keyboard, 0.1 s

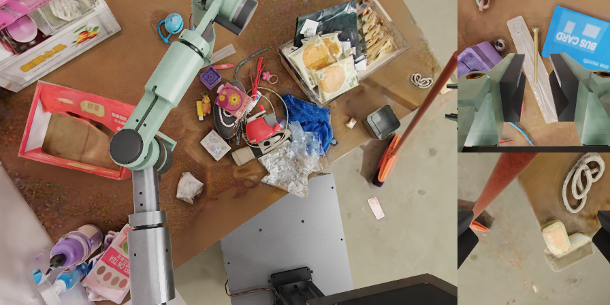R 733 881 176, -4 96 27, -15 -27 95, 75. L 9 887 298, 0 100 -1, -14 1 99, 18. Camera 960, 9 100 2, 100 -9 0

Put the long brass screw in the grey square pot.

L> f1 x1
